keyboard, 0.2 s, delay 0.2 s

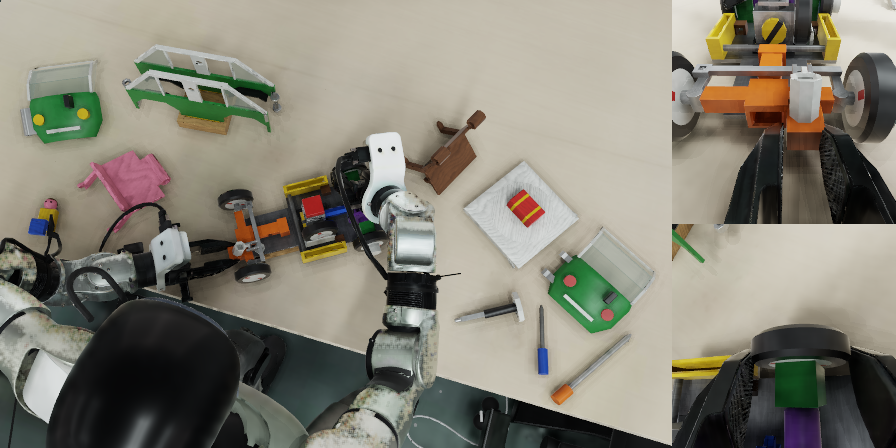R 20 894 359, -42 63 65, 90 34 26, 52. L -152 902 240, 93 26 26, 27 0 -96, 19. Camera 928, 0 95 30, 100 0 0

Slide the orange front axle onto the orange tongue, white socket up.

R> d1 x41 L> d5 w2 x19
